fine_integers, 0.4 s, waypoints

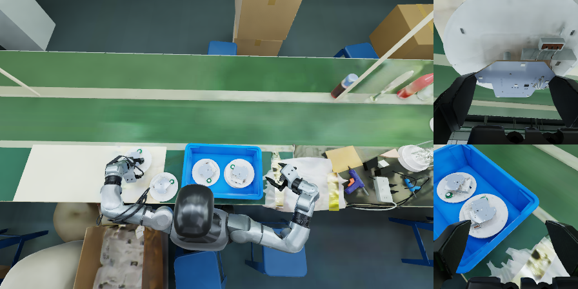R 226 -303 228, 54 60 -59, 73 -68 -2, 82. L 265 376 103, 41 8 -91, -19 98 0, 76. Camera 50 -43 1041, 33 0 -94, 6 -100 2
22573,-30277,22828,-23053,-9899,-11608,8180,26498,37604,10329,-2584,26982,595,7558

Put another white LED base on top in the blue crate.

22587,-30255,22811,-23041,-9908,-11589,8180,28095,21641,14028,-5704,26581,1326,6196
